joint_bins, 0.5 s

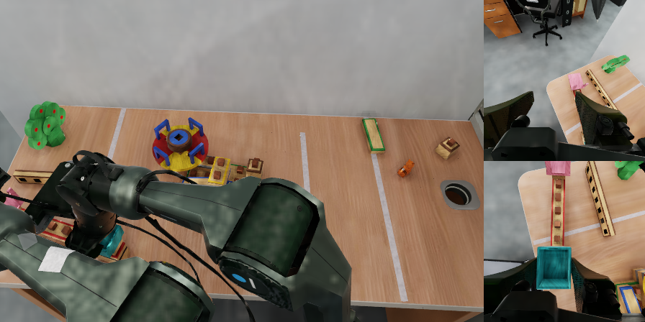R joints 66 106 -77 2 50 -9, 159 237 93, 9 29 -95, 97 -26 1, 52. L joints 63 59 -46 -1 43 1, 118 402 202, 28 58 -77, 90 -44 0, 73. Camera -112 -31 712, 58 3 -81, 6 -100 0

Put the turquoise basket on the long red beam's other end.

128 135 133 128 133 126 27 128 128 128 128 128 128 187
